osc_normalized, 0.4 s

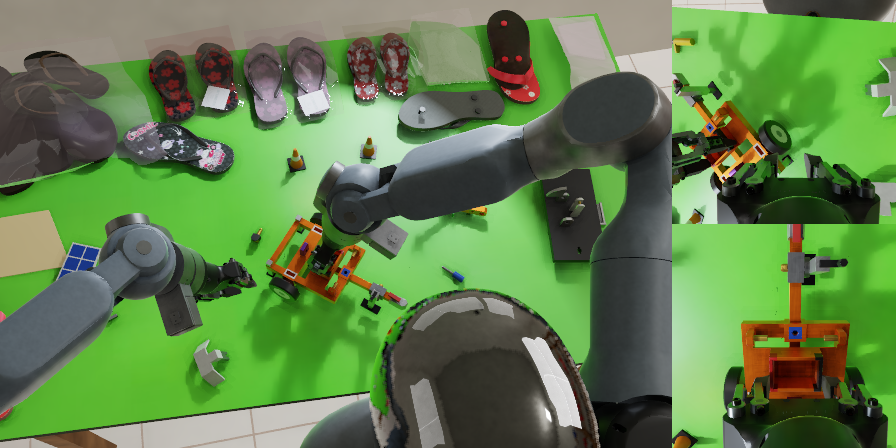R 444 40 85, 15 18 -97, -77 64 0, 54. L 391 178 136, 16 -39 -91, -8 91 -40, 29. Camera -38 104 1206, 43 -8 -90, -18 -98 0

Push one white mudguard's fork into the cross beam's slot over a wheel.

[-0.002, 0.000, -0.002, 0.000, 0.000, 0.000, 0.74, -0.047, 0.089, -0.082, -0.024, -0.313, -0.310, 0.44]
